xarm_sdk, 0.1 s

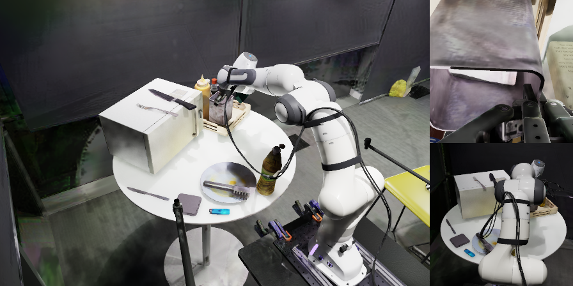R 835 13 167, 43 23 -87, -51 86 -2, 4. Camera -372 732 1031, 67 -39 -63, -50 -86 0
arm.set_servo_cartesian([834.6, 13.1, 166.6, -178.5, 29.2, -148.3])
arm.set_gripper_position(38)

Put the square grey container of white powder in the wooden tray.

arm.set_servo_cartesian([834.0, 11.0, 146.3, -177.6, 29.8, -148.4])
arm.set_gripper_position(0)
